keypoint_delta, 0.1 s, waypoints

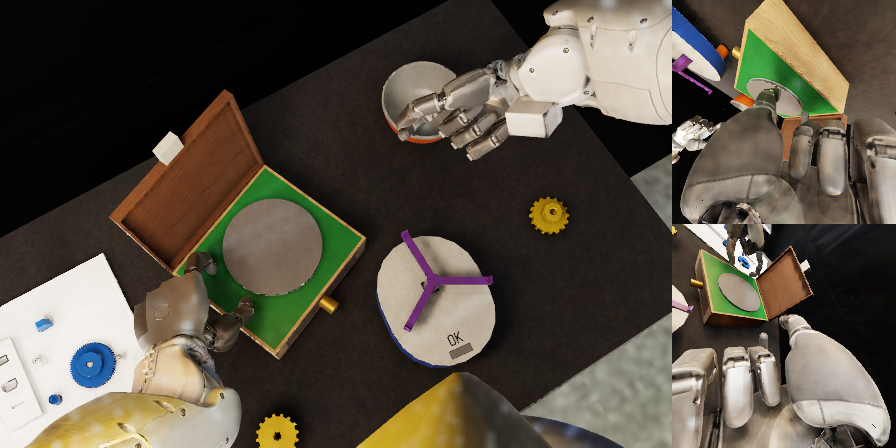R 84 753 356, -90 18 -41, -16 -98 -7, 33, tips -45 -73 196, -41 -115 199, -22 -78 99, -2 -81 93, 16 -87 81. L -144 860 178, 29 91 30, -73 0 69, 50, tips -49 67 193, -47 130 199, -20 79 100, 0 81 94, 18 85 83. Camera 955, 0 95 30, 100 0 0

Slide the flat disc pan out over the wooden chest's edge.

R483499497501487484507477488t500500500i501501500m500500500l500500500 L500500500497500503503500497t500500500i500500500
